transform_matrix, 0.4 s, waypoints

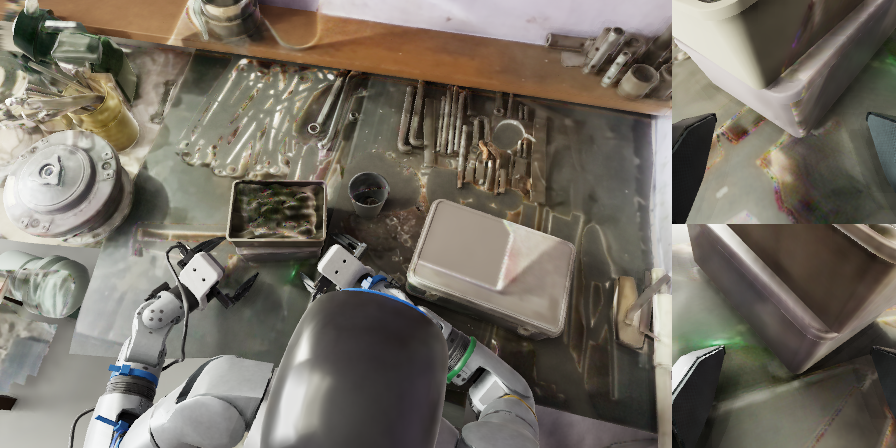R 256 124 24, 42 83 -36, 91 -35 24, 82. L 208 259 28, 87 -36 -34, -45 -86 -24, 81. Camera -10 17 740, 42 12 -90, 29 -96 0
right matrix: -0.071 0.906 0.417 0.256 0.426 -0.351 0.834 0.124 0.902 0.237 -0.361 0.024; gripper: 0.082
left matrix: 0.208 -0.448 0.869 0.208 -0.360 -0.862 -0.358 0.259 0.909 -0.239 -0.341 0.028; gripper: 0.081

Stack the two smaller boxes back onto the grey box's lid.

right matrix: -0.033 0.874 0.485 0.266 0.425 -0.427 0.798 0.148 0.904 0.233 -0.358 0.022; gripper: 0.074
left matrix: 0.225 -0.396 0.890 0.232 -0.339 -0.888 -0.310 0.241 0.913 -0.232 -0.334 0.021; gripper: 0.074
